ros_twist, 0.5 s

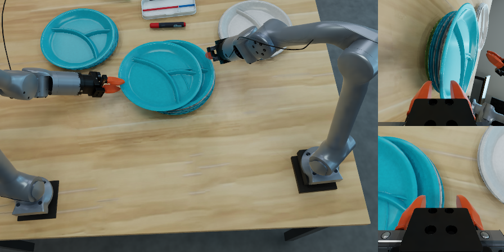R 371 -153 122, 52 26 -81, 28 -95 -12, 42. L 297 151 108, 23 -77 -59, 16 -57 81, 27. Camera -260 -26 999, 41 -2 -91, -10 -99 -2

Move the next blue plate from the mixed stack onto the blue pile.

right_twist: {linear: {x: 0.000, y: 0.000, z: 0.000}, angular: {x: 0.00, y: 0.00, z: 0.00}}
right_gripper: {position: 0.042}
left_twist: {linear: {x: 0.004, y: -0.016, z: -0.011}, angular: {x: 0.00, y: -0.01, z: 0.00}}
left_gripper: {position: 0.000}
